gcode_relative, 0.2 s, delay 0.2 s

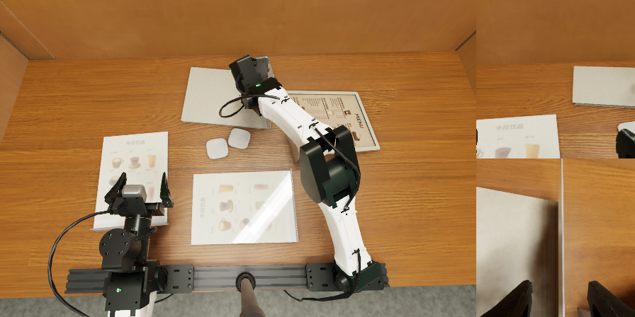R 560 -68 79, 64 -31 -70, -10 -94 32, 40. L 241 257 177, 99 2 -10, 1 -100 -6, 94. Camera 67 29 793, 34 0 -94, -1 -100 0

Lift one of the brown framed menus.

T1 G91 G1 X0.3 Y0.2 Z0.2 A0.0 B-0.5 C-0.5 S0.0
T2 G91 G1 X-2.3 Y-6.2 Z8.1 A2.3 B0.4 C-1.9 S53.3
